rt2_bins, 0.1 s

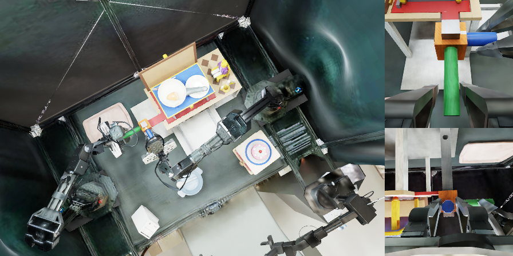R 102 95 191, 92 4 -40, -2 100 5, 23. L 152 172 196, 2 -71 -71, -100 -2 -1, 26. Camera -109 9 1459, 12 -7 -99, -48 -88 0

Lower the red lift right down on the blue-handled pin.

0 128 128 128 128 128 128 209 128 128 128 128 128 128 202
